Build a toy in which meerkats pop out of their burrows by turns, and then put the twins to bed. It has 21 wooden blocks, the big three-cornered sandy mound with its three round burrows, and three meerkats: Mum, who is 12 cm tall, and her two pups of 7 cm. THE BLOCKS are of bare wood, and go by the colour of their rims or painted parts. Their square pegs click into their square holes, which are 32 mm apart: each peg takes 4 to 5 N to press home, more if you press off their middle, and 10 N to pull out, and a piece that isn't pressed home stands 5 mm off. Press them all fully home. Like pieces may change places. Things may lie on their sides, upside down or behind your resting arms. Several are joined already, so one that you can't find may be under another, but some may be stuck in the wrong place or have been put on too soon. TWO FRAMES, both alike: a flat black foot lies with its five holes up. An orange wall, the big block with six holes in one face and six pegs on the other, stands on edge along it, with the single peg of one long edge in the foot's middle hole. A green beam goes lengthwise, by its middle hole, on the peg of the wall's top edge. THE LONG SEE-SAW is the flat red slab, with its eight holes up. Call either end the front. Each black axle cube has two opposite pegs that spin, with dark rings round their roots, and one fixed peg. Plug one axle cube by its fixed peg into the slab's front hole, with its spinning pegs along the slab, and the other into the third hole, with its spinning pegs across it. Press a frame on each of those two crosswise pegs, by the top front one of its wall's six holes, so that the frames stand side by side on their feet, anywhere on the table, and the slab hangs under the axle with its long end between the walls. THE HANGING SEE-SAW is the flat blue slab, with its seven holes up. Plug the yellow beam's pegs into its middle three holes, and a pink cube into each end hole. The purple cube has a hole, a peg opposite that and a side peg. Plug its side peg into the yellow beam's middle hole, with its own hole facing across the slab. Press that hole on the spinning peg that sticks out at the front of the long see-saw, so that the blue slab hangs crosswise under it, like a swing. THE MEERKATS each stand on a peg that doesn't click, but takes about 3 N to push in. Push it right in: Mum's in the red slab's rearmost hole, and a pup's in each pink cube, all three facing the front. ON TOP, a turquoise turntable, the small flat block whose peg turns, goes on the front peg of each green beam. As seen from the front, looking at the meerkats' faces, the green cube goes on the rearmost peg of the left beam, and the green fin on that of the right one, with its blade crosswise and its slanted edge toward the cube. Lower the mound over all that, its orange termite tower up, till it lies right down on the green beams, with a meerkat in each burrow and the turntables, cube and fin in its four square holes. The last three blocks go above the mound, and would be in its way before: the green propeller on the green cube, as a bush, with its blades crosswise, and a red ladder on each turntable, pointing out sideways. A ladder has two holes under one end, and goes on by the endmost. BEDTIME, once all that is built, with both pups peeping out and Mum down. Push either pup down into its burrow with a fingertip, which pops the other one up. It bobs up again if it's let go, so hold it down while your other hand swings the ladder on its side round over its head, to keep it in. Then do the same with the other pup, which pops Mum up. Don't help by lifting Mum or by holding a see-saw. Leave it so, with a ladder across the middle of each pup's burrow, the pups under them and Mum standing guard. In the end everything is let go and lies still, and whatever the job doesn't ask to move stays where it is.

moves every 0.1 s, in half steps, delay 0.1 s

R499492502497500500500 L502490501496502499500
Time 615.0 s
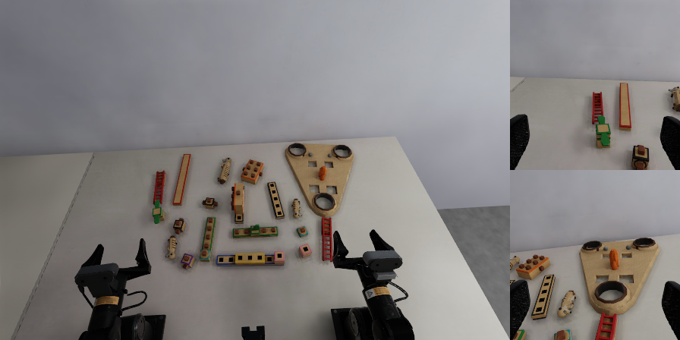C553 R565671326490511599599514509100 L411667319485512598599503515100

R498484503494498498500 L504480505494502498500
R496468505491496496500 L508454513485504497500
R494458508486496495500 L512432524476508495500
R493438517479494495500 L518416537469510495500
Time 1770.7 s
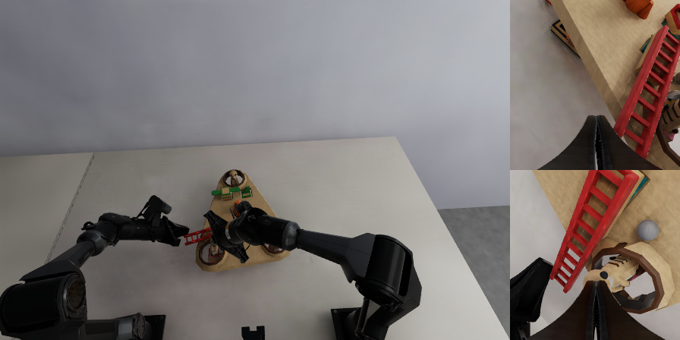C553 R469681327450583525560554441000 L445690340564570530569463438000

R494534481 L501496496
R494536484 L501496496
R497534488 L501496496
R497526493 L502496494
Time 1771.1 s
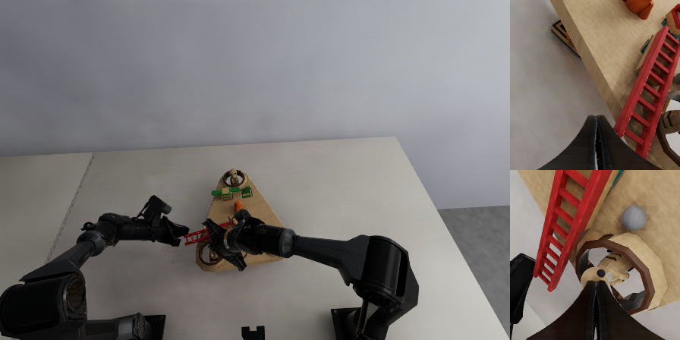C553 R467685323450583524560554441000 L445690340564570530569463438000

R499524494 L502498497
R500522497
R500522497
R501520498
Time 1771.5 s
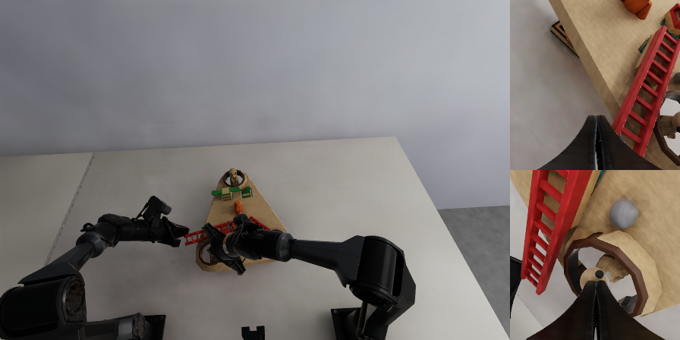C553 R467689322450583525560554441000 L445690339564570531569464438000

R501520498
R501520496
R501518498
R503514500
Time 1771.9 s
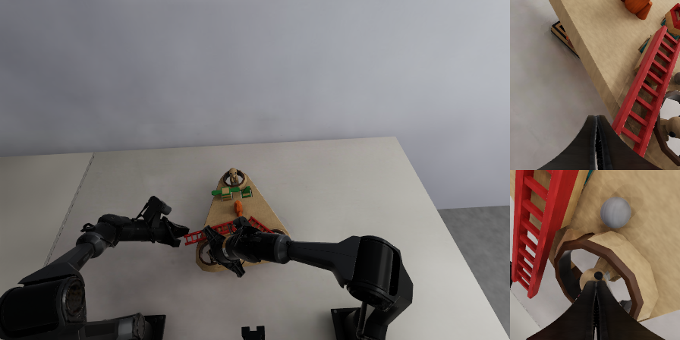C553 R466692321450583525560554441000 L445690339564570531570464438000

R503508500
R504506501
R504506501
R504506501
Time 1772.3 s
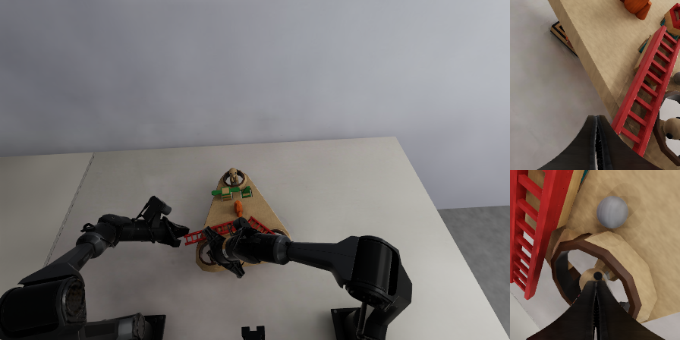C553 R466692321450583525560554441000 L445690339564570531569464438000

R504506501
R504506501
R503506502
R502504501
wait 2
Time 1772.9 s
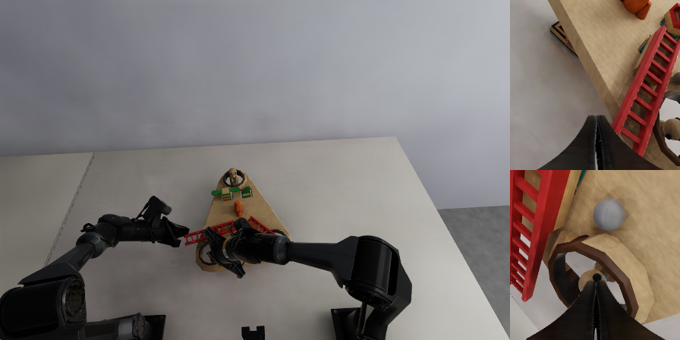C553 R466693321450583525560554441000 L445690339564570531569464438000

hold
R502492501 L499492502
R502482501 L498484506
R500466500 L496472512
R501450498 L495460514
R503438502500502503500 L496480512
R505432504 L496504509498504499500
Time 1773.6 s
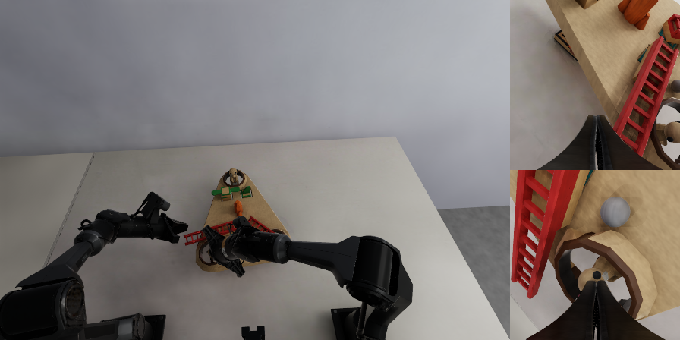C553 R466691321451584525560553440000 L445687341564570532570465438000

R509434511500504503500 L496520505
R514436518500506503500 L498528503
R521440525500508503500 L498522503
R526440529500510503500 L496516502
